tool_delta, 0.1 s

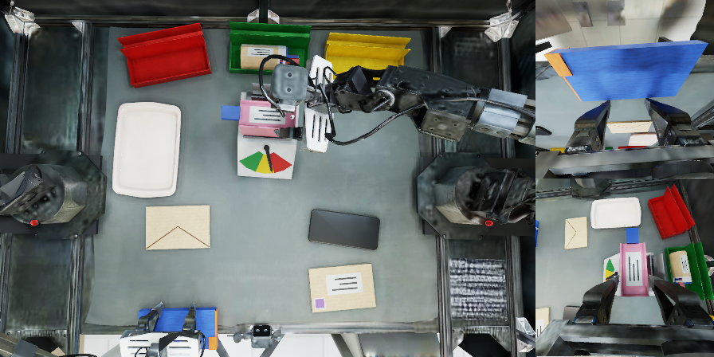R 35 543 160, -62 78 5, 8 -1 100, 53. L -194 682 -245, 0 96 28, -100 1 -1, 66. Camera 705, 2 100 7, 100 -2 0

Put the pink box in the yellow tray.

R495499503501499501488 L500500500500500500499
